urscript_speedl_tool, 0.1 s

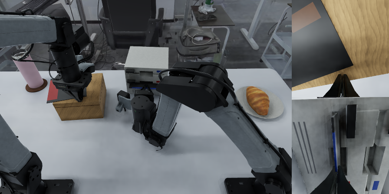R -7 502 546, 8 0 100, 0 -100 0, 2. L -233 454 451, 0 100 -2, 98 -1 -21, 3. Camera 563, -1 71 70, 100 2 0

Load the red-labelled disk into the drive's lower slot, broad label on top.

speedl(in_tool([0.002, 0.004, -0.151, 0.00, 0.00, 0.00]), a=5) # right
rq_move(255) # right
speedl(in_tool([0.000, 0.000, 0.000, 0.00, 0.00, 0.00]), a=5) # left
rq_move(247) # left
